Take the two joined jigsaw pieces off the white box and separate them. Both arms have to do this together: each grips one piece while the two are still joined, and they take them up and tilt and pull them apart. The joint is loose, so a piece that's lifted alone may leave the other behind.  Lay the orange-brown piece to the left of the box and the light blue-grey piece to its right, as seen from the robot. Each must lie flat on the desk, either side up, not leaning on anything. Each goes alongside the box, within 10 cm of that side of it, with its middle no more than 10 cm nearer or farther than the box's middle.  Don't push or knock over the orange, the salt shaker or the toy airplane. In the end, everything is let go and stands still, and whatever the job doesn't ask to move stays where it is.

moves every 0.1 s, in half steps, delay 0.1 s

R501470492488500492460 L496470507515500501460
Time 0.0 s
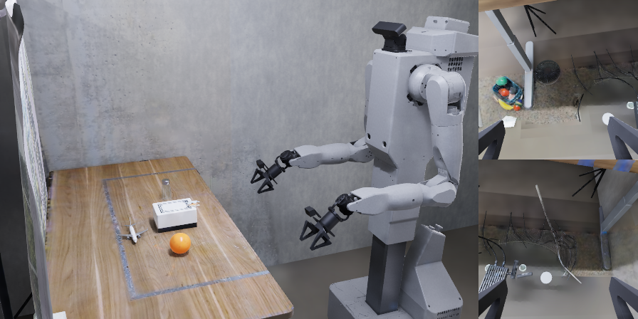C519 R517720777424562482467486593090e663688817 L562721643428563470472513595089e704688695 E500540

R498440487476502484460 L494442511529498501460
R494414481468504481460 L486414510535494503460
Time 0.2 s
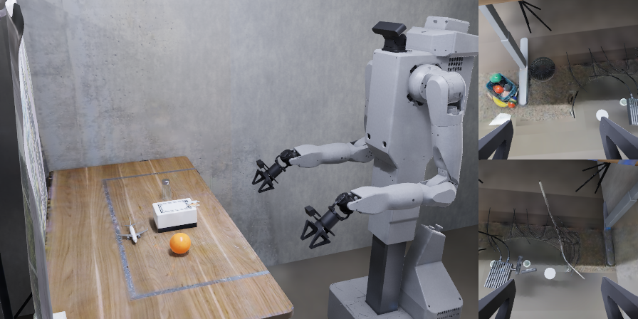C519 R520717776430567477465495593055e662688816 L563718645429567478472503596054e702688696 E500540

R485402480468508481478 L479404512535494503478
R490406467466506480494 L477408524537494502494
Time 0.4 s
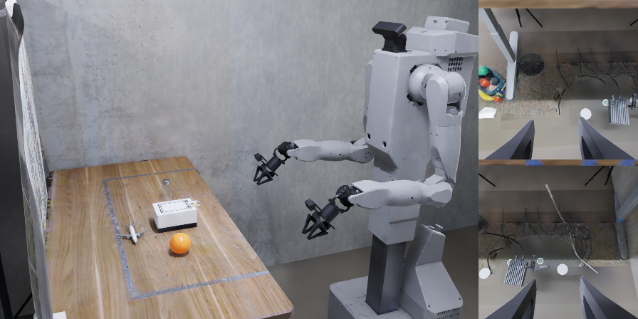C519 R519708773433568472469509595032e659688816 L560708647428568484469489594032e699688694 E500540

R494410468468504475500 L484412524539498498500e515464309
R492406479468506468500e387452644 L489406513543492491500e498458316
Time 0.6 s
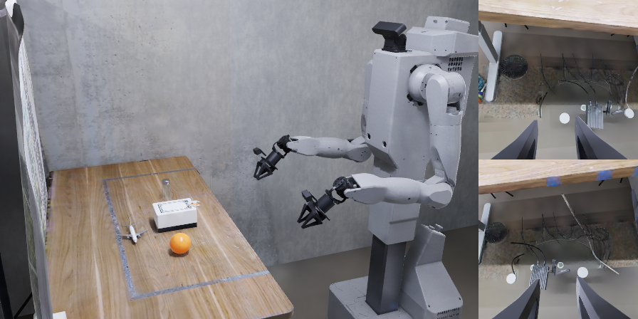C519 R518702769435568466470517594032e654686822 L557702651426567490470481593032e699687687 E500540

R499398466464508461500e380448621 L483396526551490487500e476454330
R503390434461510453500e376452577 L469390557558490485500e445458368
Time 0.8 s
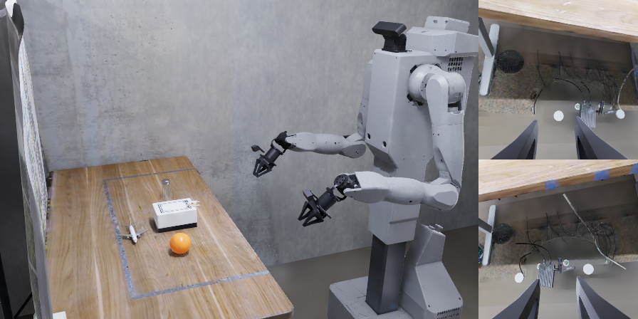C519 R518700770438570465474524593032e649684829 L557699649428569492466475591032e699685679 E500540

R506386418460514449500e380462526 L459382573563488483500e416468416
R507400403463516446500e388472482 L452400589560484478500e398478458
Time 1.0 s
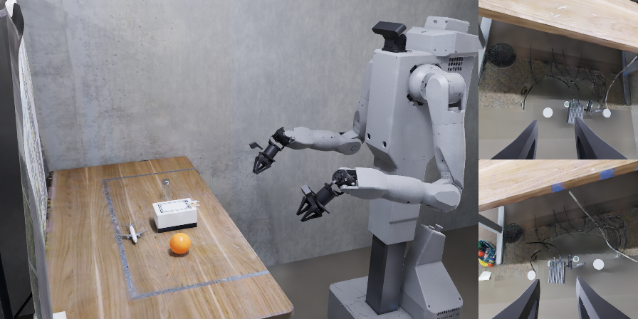C519 R517694767442572462479532592032e644683832 L555694652429570498463466586032e696684673 E500540

R509418389468518445500e350432554 L446418600557482475500e417400300
R512432388472516451500e327396603 L446434600549484474500e422366257
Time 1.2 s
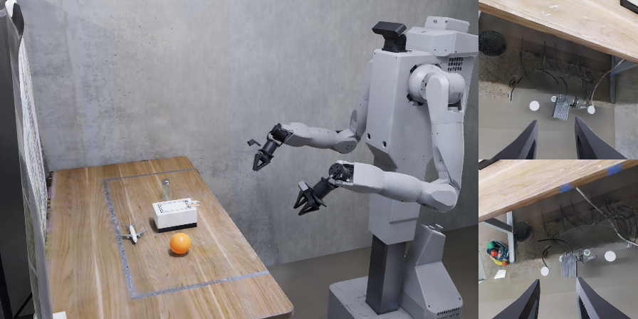C519 R517690760446573458486541590032e637681833 L551688659430571504460456580032e691682668 E500540

R513448391468516456500e352408590 L454454594549480478500e432382290
R499458420467526460500e388430560 L460468571552468482500e442408344
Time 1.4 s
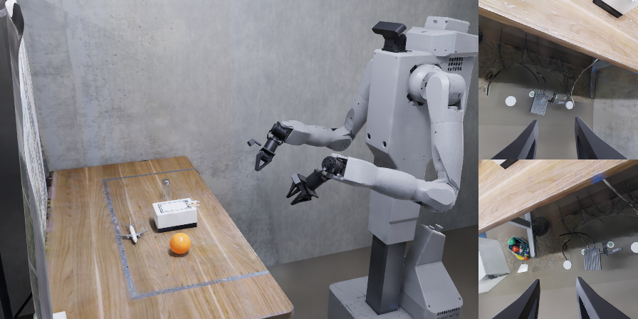C519 R520685748453573451490551585032e629676837 L546684669430570512461448576032e687677659 E500540

R495474452478522472500e418444545 L474482546541472484500e456422378
R494482460475516486500e463474522 L479492539535476495500e478456434
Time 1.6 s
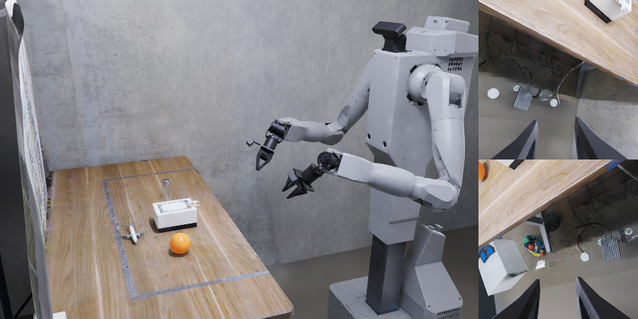C519 R520683742457573447503560580032e621672841 L543682676432571517452439564032e683672649 E500540

R488482467469514498500 L475488519528478511500e500492487
R496494461464514501500 L474492521527480521500
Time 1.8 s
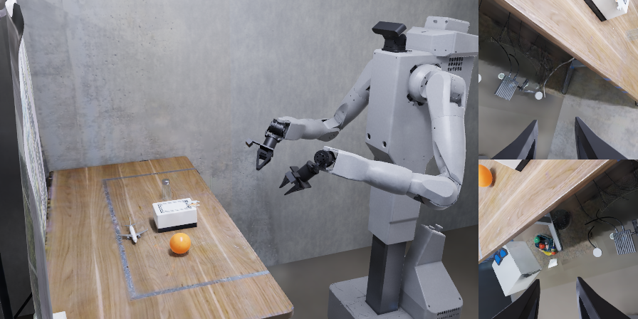C519 R519680739455568442506567574032e620671842 L539679678427566518451431553032e682669646 E500540

R504500461464514501500 L484506535527484521500
R503498465464514501500e536522487 L490512537527484521500
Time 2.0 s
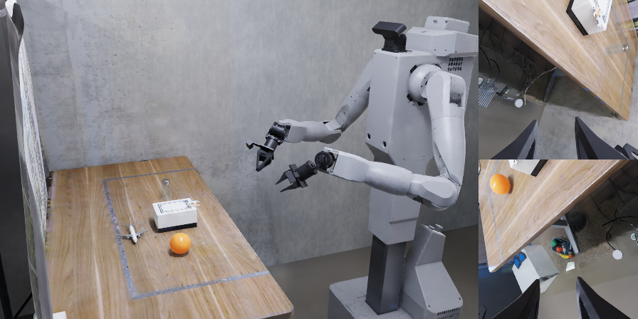C519 R520680734453560436509576564032e624673840 L537677681421557520455422543032e684672649 E500540

R499494472463516503500e536520487 L489508532526484523500e527528545
R495494475463514505500 L488504523526484523500e525528546
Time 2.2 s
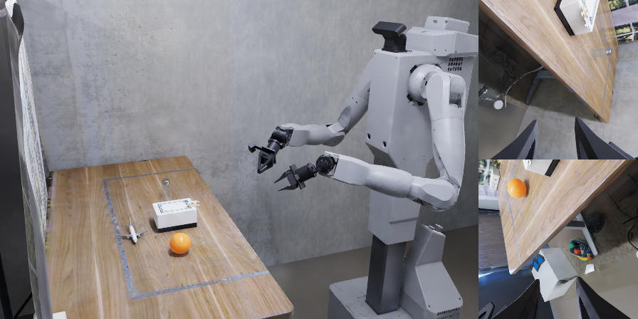C519 R520679730448550430511584553032e627675838 L535678686415547522460414533032e686675654 E500540

R499498477465512503500 L489504520522484522500
R501504485479510499500 L494506506515488513500
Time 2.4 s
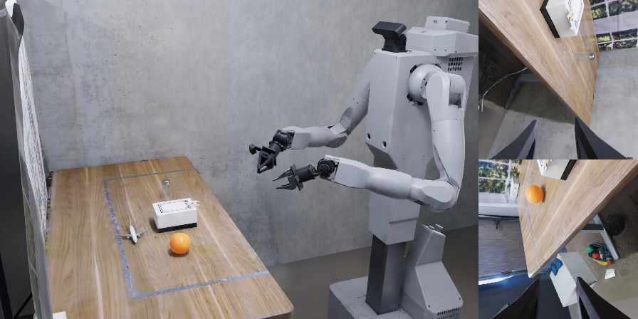C519 R520679727445540427511590541032e631677836 L534676687409537520467409524032e688678659 E500540

R499498489481508500500 L498508514513492511500
R492490493478508503500 L494504511513492513500
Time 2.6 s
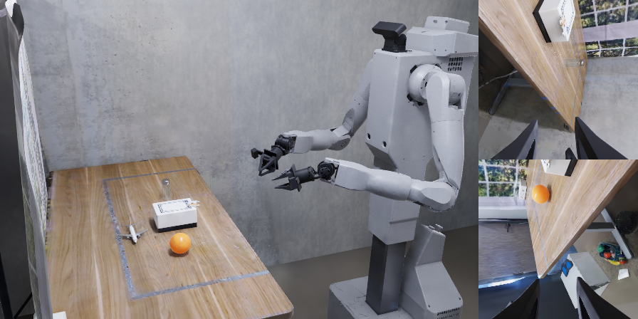C519 R522680725445536425512593536032e634679834 L533676690408533520471406518032e689679662 E500540

R489490496480510504500 L495504509515490513500
R492496497485508501500 L497508503510492508500
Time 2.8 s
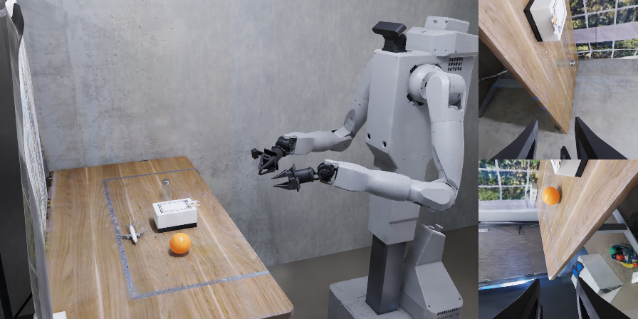C519 R521678724442529424511595529032e636680833 L532676691405527518476404513032e690681665 E500540

R496500494485508501500 L498506506510494508500
R491496495480508502500 L494502504513492513500
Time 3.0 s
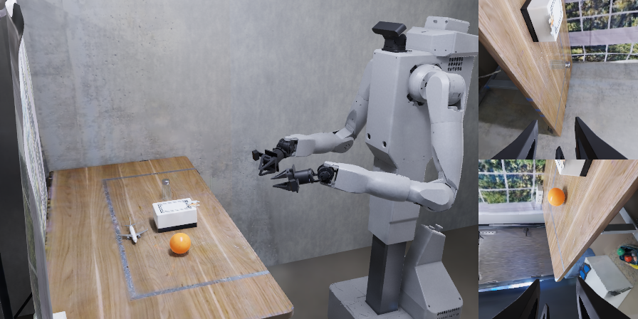C519 R521678723441525424511597524032e638681831 L532676692404523518479403510032e690682668 E500540

R491494495480508502500 L494504504515490513500
R494498500487506500500 L501510504509494505500
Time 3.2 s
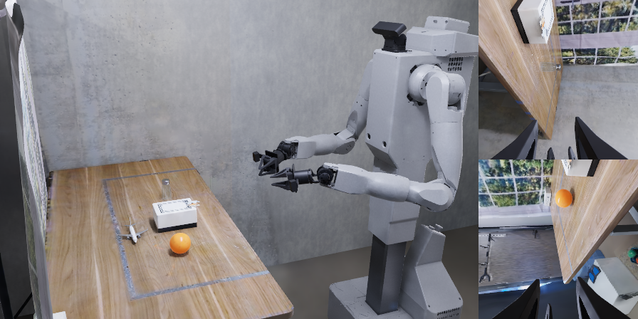C519 R521678721439520423510598517032e639682829 L531675692403516515484401504032e691683671 E500540

R492498506496504501500e511506487 L504510499
R490496511 L502504494
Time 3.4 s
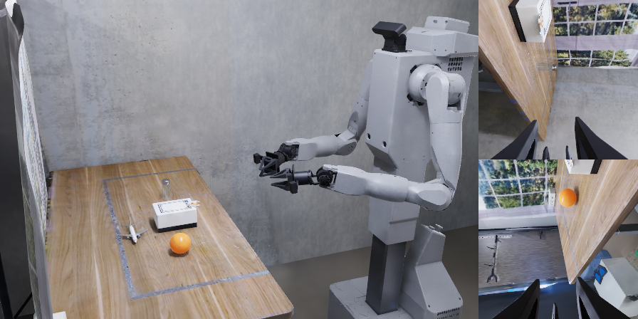C519 R521678721438519423511598515032e641683828 L531676694402516516484401502032e691684673 E500540

R491494510 L501504490
R493496508 L501502490
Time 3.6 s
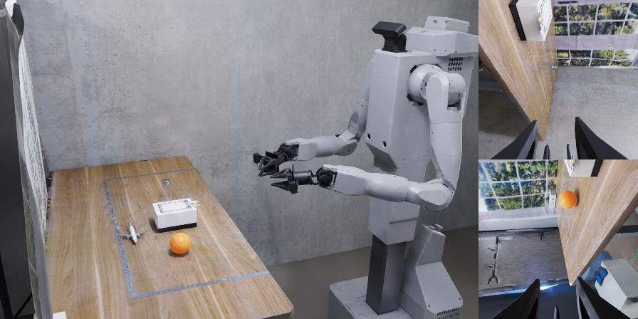C519 R521678721438518424511598515032e641683827 L531676694402516515484401502032e691684674 E500540

R491496508 L503502491
R494496506 L501502492
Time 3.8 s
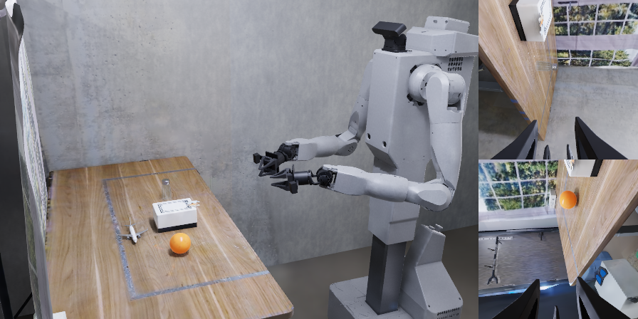C519 R520678722438518424511598515032e641683827 L531676694402516515484401502032e691684673 E500540

R497498503 L499502496
hold
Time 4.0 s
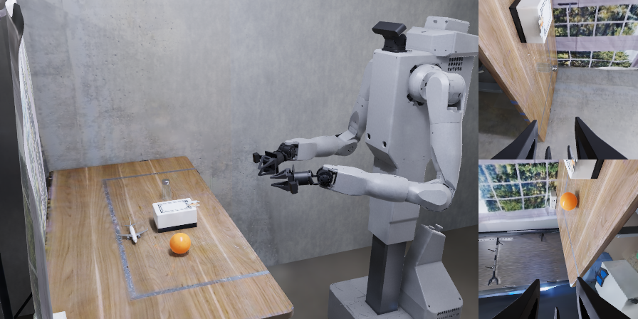C519 R520677722437518424511598515032e641683827 L531676693402516515484401502032e691684673 E500540

B505500499
B510500499
B515500499
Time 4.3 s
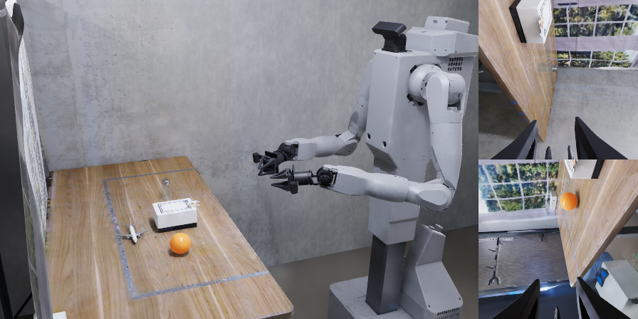C519 R520677722437518424511598514032e640683827 L530676693402516515484401502032e690684673 E500540

B519500499
B520499499
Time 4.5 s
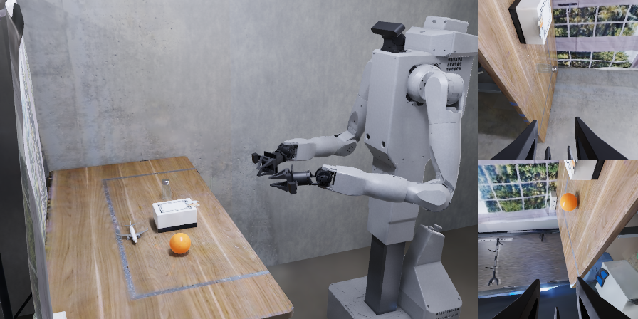C519 R518678721437518424511598514032e639683826 L528676692402516515484401502032e689684672 E500540

B520499499
B520499500
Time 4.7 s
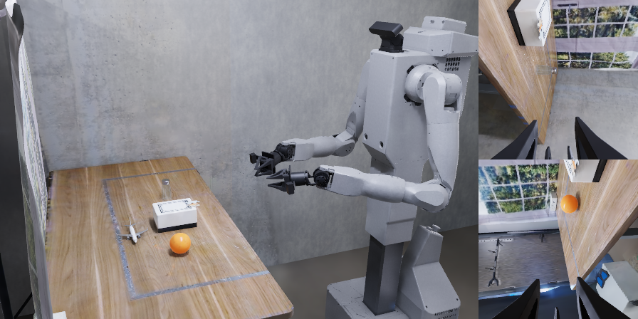C519 R515678720437518424511598514032e636683826 L526676692402516515484401502032e686684672 E500540

B520499500
B520499499
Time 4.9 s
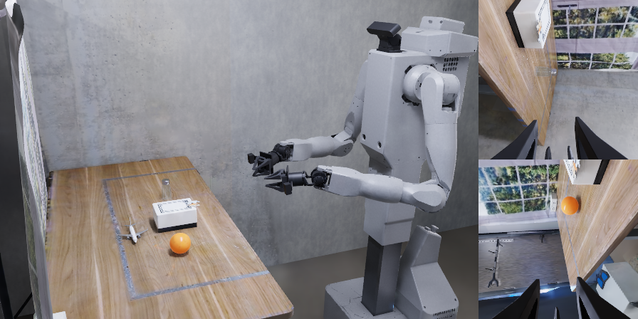C519 R513678720437518424511598514032e634683825 L524676691402516515484401502032e684684671 E500540

B520499499
B520499499
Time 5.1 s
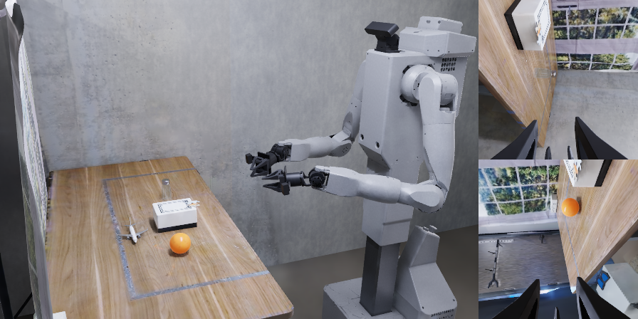C519 R511678719437518424511598514032e631683824 L521676690402516515484401502032e681684670 E500540

B520499499
B520499499
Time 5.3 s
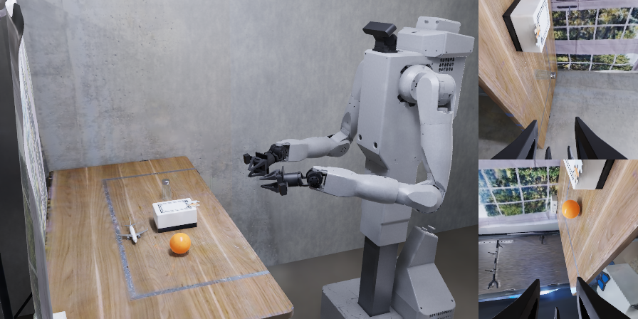C519 R508678718437518424511598514032e629683823 L519676689402516515484401502032e679684669 E500540

B520499499
B520499499
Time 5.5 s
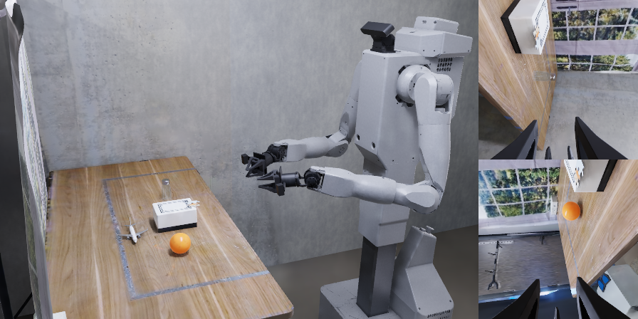C519 R506678718437518424511598514032e627683822 L516676689402516515484401502032e676684668 E500540

B521499499
B521499499
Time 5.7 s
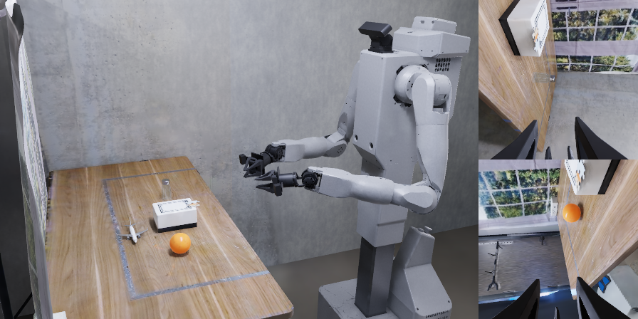C519 R503678717437518424511598514032e624683822 L514676688402516515484401502032e674684668 E500540

B521498499
B520498499
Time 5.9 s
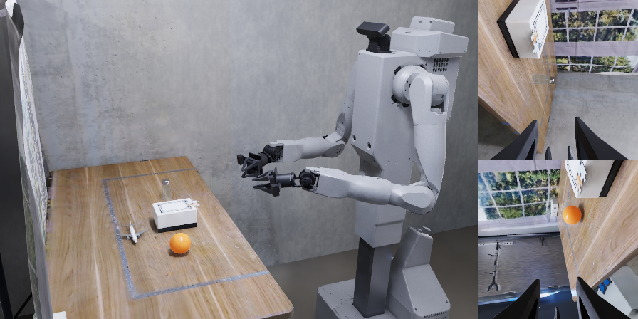C519 R501678716437518424511598514032e622683821 L511676687402516515484401502032e671684667 E500540

B520498499
B520499499
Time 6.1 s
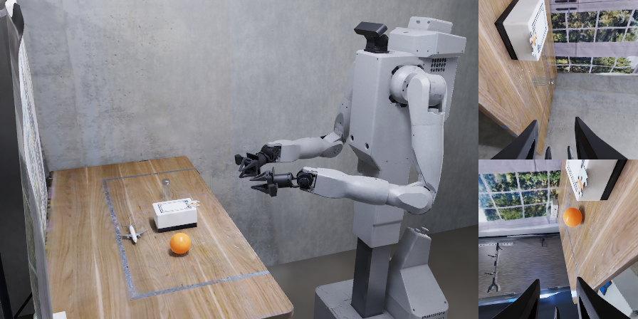C519 R498678716437518424511598514032e620683820 L509676687402516515484401502032e669684666 E500540

B520499499
B520499499
